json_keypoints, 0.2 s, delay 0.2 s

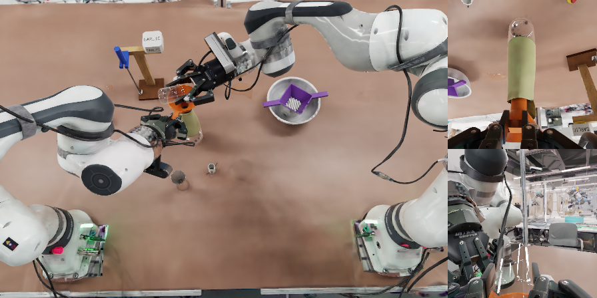R 334 145 338, -47 88 -5, 88 47 0, 46. L 283 149 291, 67 -25 -70, 34 94 -1, 16. Camera -82 9 1055, 33 0 -94, -1 -100 -1
{"right": {"points": [390.9, 39.8, 344.1, 304.8, 129.5, 337.6, 363.3, 161.1, 337.8]}, "left": {"points": [202.7, 178.0, 374.7, 289.1, 165.3, 290.5, 277.1, 131.7, 290.8]}}

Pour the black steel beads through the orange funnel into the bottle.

{"right": {"points": [382.0, 56.1, 376.2, 316.9, 148.5, 333.9, 340.3, 161.1, 333.9]}, "left": {"points": [202.7, 178.3, 374.5, 286.4, 158.1, 290.3, 279.7, 139.3, 290.5]}}
